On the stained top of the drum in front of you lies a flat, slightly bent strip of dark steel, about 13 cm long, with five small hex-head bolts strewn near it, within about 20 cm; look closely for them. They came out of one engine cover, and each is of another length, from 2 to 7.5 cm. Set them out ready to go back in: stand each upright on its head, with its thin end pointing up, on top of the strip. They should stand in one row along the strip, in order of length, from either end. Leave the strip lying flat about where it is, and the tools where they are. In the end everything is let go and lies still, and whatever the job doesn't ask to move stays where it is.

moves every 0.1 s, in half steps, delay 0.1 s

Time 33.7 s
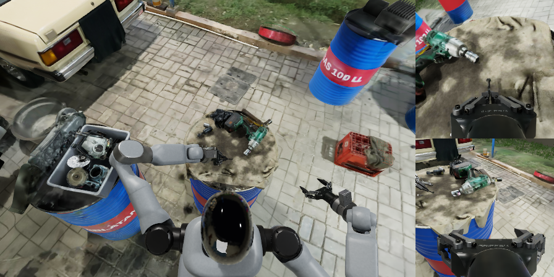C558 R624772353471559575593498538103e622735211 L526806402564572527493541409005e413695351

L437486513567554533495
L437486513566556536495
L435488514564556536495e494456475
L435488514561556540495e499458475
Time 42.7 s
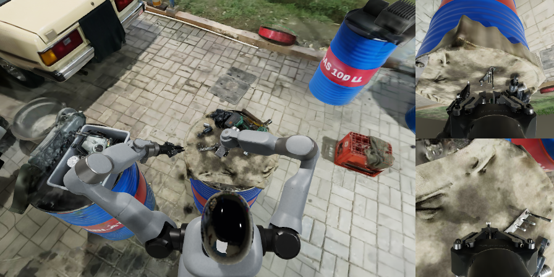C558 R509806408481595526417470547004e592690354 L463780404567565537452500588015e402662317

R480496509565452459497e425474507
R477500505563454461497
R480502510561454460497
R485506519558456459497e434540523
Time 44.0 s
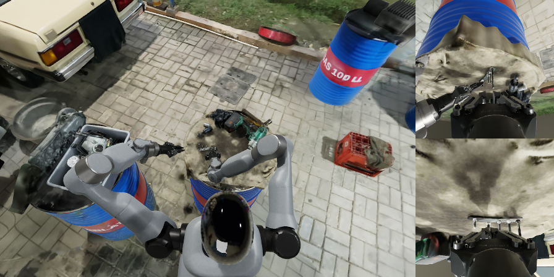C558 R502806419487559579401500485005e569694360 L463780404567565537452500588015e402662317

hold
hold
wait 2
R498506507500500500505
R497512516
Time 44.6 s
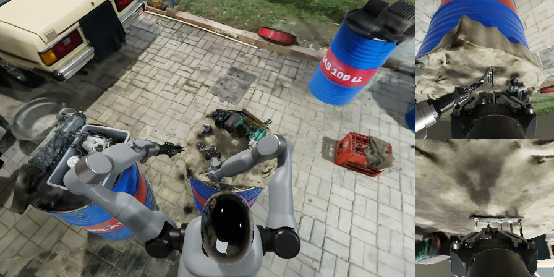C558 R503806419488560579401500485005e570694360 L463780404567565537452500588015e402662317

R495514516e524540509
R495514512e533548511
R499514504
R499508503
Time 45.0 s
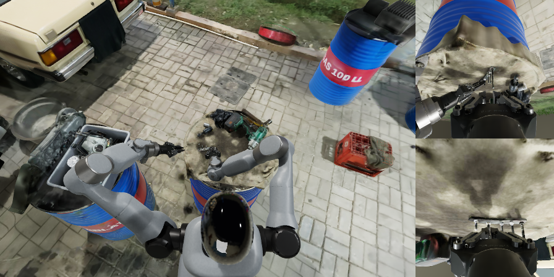C558 R502809422488560579401501485005e573700361 L463780404567565537452500588015e402662317

R498502501500498500514e528534504
R498502501500498500512e537544505
R502506499499502503509
R497504499
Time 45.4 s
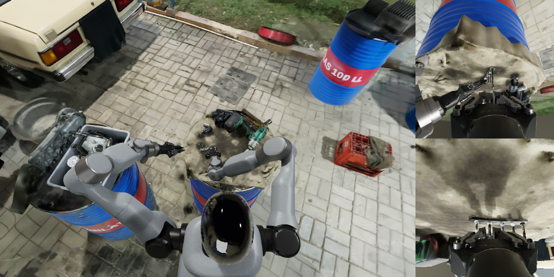C558 R502809422488560579401501484015e577705362 L463780404567565537452500588015e402662317

hold
hold
R500492492
R502484480
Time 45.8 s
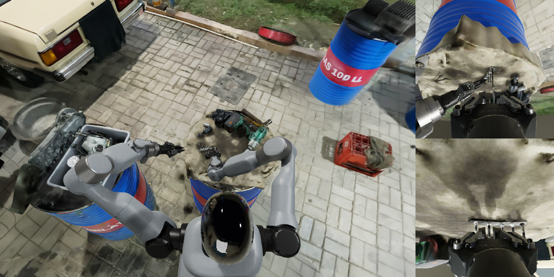C558 R502809422488560579401501485015e578705362 L463780404567565537452500588015e402662317

R504472465e536512495
R505460456e546516494
R507454448498500501515
R504444446498498501515
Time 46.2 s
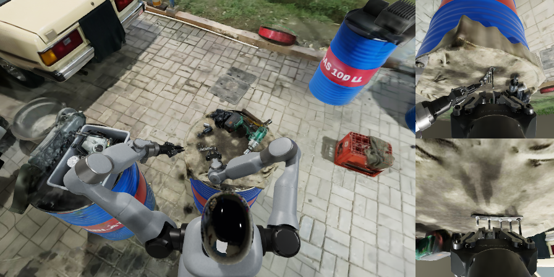C558 R503803415489559580401501485017e583706361 L463780404567565537452500588015e402662317

R503448461500500500521e531492490
R502462474500500500513e530506495
R499486484499500503508
R500496494
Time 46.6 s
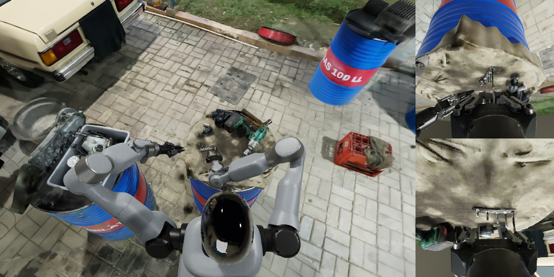C558 R504794409488560580401501484039e587704360 L463780404567565537452500588015e402662317

hold
hold
hold
hold
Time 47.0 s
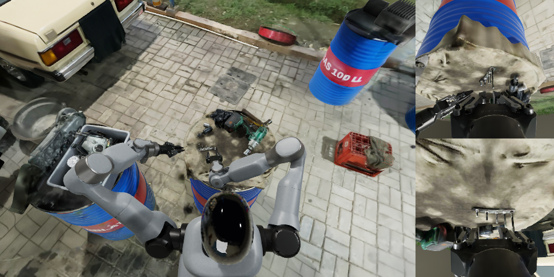C558 R504794408488560579401501484040e587704360 L463780404567565537452500588015e402662317

hold
hold
hold
hold
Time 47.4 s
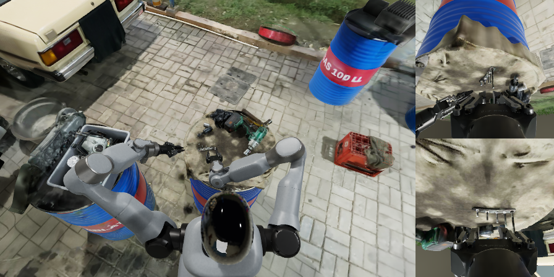C558 R504794408488560579401501485040e588704359 L463780404567565537452500588015e402662317

hold
hold
hold
hold
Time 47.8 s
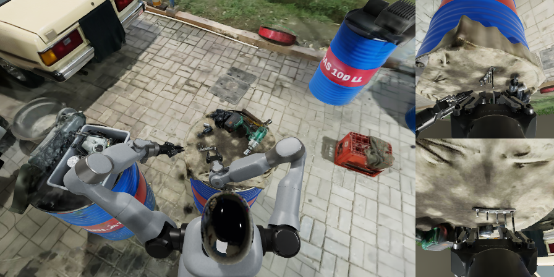C558 R504794408488560579401501485040e588704359 L463780404567565537452500588015e402662317

done
